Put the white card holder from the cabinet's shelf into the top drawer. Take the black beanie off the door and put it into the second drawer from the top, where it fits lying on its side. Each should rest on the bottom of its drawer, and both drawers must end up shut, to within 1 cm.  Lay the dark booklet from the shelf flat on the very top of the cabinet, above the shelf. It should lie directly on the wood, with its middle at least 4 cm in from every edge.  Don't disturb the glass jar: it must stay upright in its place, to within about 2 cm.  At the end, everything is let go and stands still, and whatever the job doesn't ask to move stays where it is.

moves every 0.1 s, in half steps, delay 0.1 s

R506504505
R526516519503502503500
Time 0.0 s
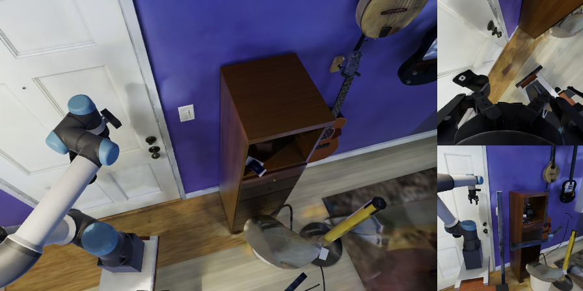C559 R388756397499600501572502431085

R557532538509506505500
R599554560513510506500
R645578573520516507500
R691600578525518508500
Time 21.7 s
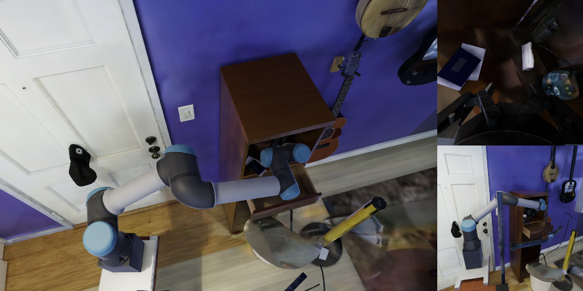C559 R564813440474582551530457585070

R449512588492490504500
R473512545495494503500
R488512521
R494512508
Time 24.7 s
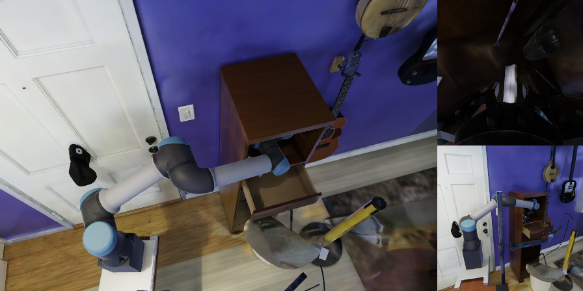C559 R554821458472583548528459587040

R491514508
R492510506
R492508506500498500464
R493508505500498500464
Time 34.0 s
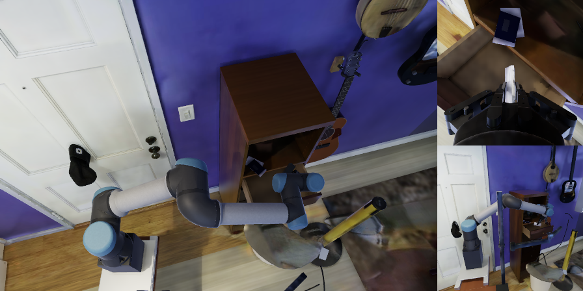C559 R580829391478589540561480577018

R490548518
R490550518
R490550518
R490550518
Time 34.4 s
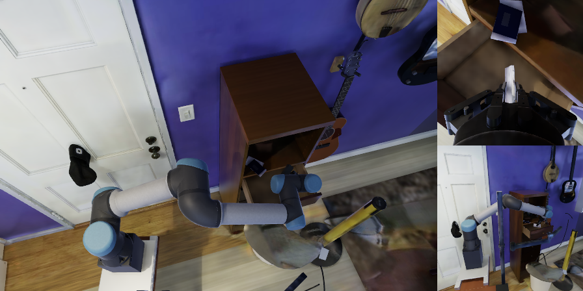C559 R580835393478589540561480577018

R490548518
R490538515
R491536514
R491534514
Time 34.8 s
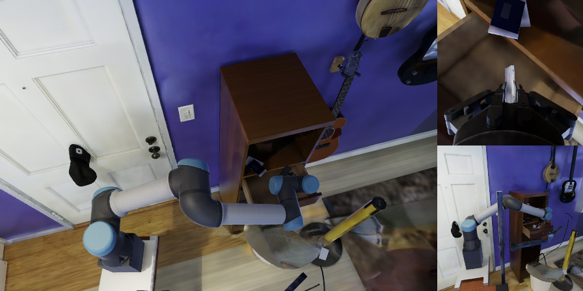C559 R579840394478589540561480577018

R491532514
R491532514
R491530514
R492528512
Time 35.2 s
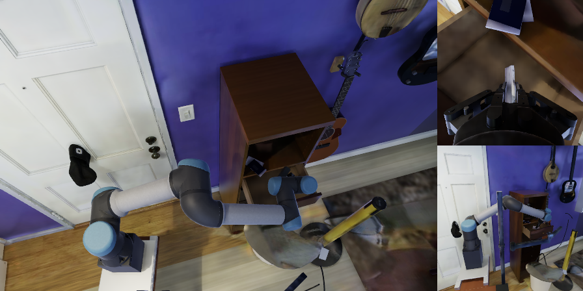C559 R579844395478589540561480577018

R492526512
R492524512
R492520512
R494518510
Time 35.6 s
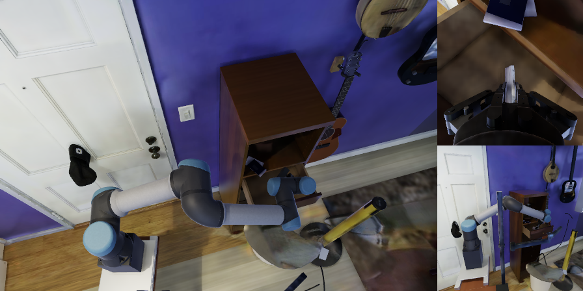C559 R578846395478589540561480577018

R494518510
R495514509
R495514509
R494512508
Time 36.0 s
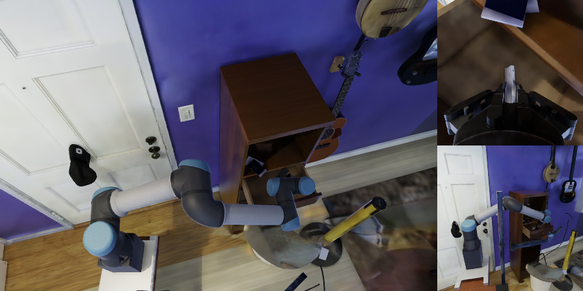C559 R578848396478589540561480577018

R494512508
R494510508
R494510510
R494510510
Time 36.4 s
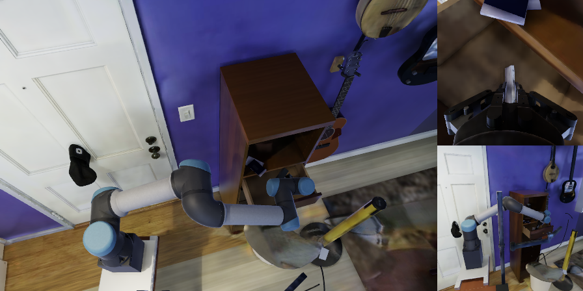C559 R578849396478589540561480577018

R494510510
R495510509
R494510508
R494510508
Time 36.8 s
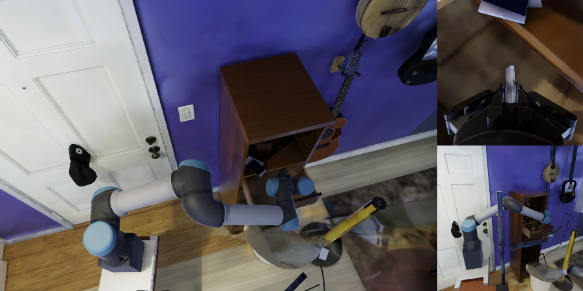C559 R578850396478589540561480577018

R494510508
R495510509
R495510509
R495510509
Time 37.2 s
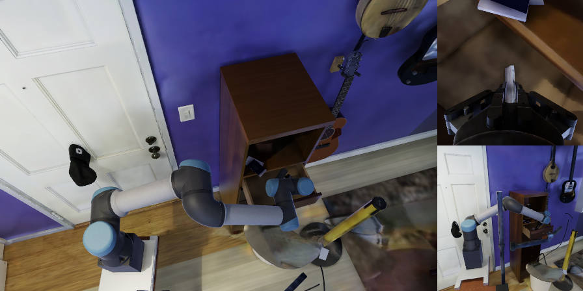C559 R578851396478589540561480577018

R495506509
R496504507
R496502507
R496502507
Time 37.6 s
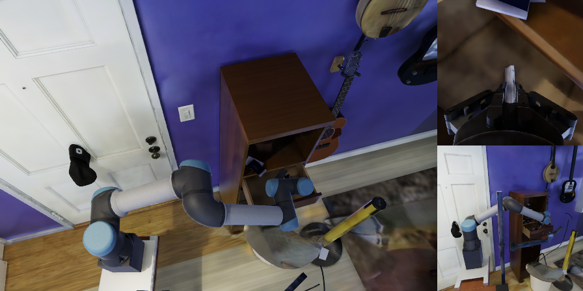C559 R577851397478589540561480577018

R495502506
R496502505
hold
hold
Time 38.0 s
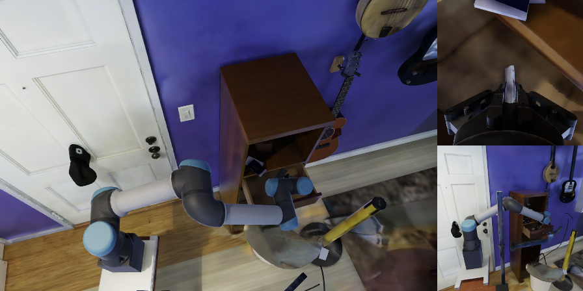C559 R577852397477589540560480577018

hold
hold
R501498498500500500522
R501498498500500500522
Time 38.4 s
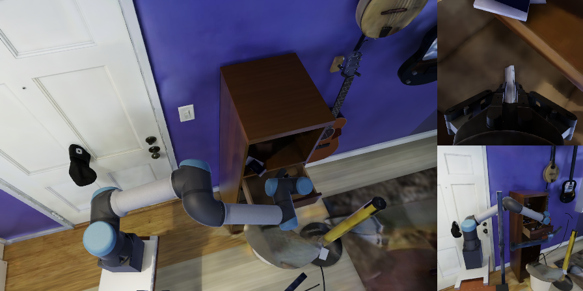C559 R577852397477589540560480577018

R501498498500500500522
R501498498500500500522
R501498498500500500518
hold
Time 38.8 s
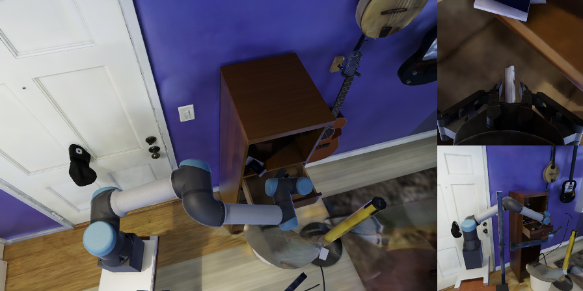C559 R577852397477589540560481577040

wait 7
R503488497
R505476494
R505466491
R506458490
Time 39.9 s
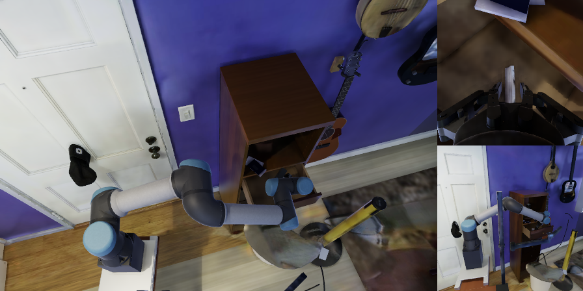C559 R577850397477589540560481577040

R506452490
R508450488
R508448488
R508446488
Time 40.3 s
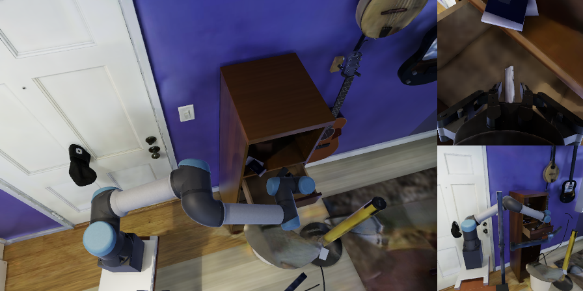C559 R578845396477589540560481577040

R508446488
R508452491
R508452491
R508450491
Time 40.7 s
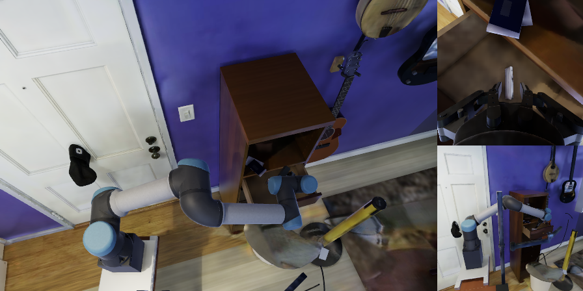C559 R578840395477589540561481577040

R508448488
R508446488
R508446488
R508446488
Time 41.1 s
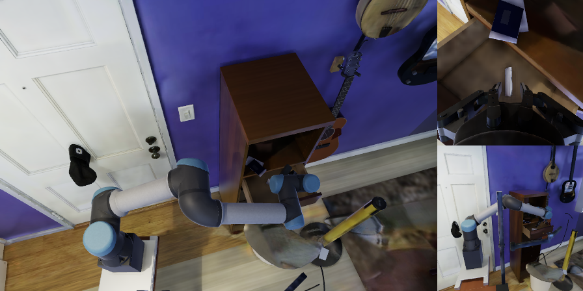C559 R579834393477589540561481577040

R508446488
R506452490
R506452490
R506452490
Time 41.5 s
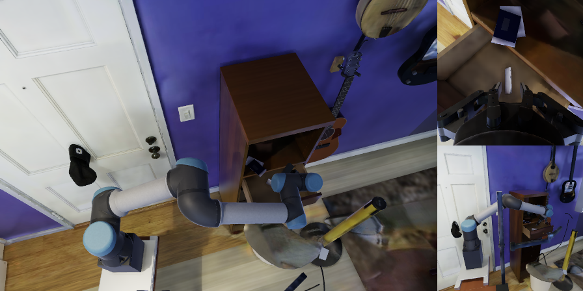C559 R580829392477589540561481577040

R508450488
R508448488
R508446488
R508446488
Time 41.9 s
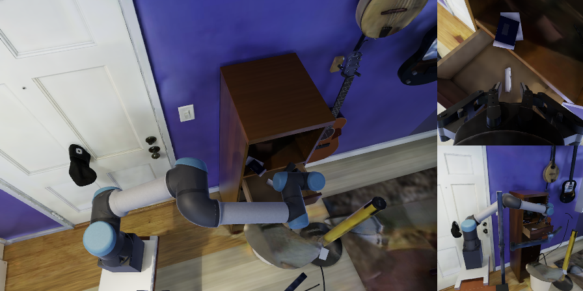C559 R580823391477589540561481577040

R506452490
R506452490
R506452490
R506452490
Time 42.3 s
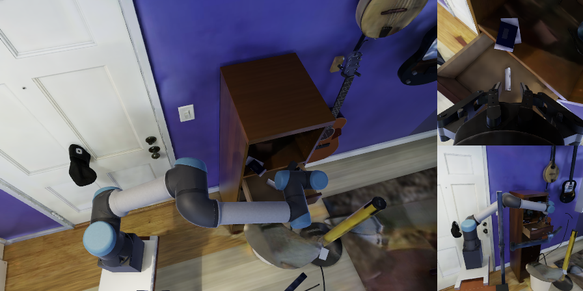C559 R581819390477589540561481577040

R505460491
R504470493
R503480497
R503488497
